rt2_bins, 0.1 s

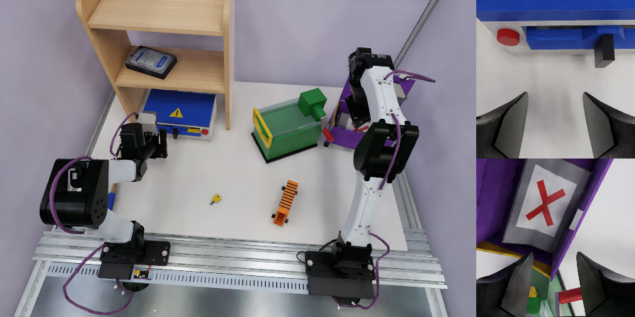R 444 -370 169, 10 -49 -87, -99 -14 -4, 50. L 367 309 64, 87 -3 -50, -4 -100 -1, 60. Camera -180 0 888, 52 2 -85, 6 -100 2

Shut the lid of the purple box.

0 133 128 133 123 126 141 109 128 128 128 128 128 128 79
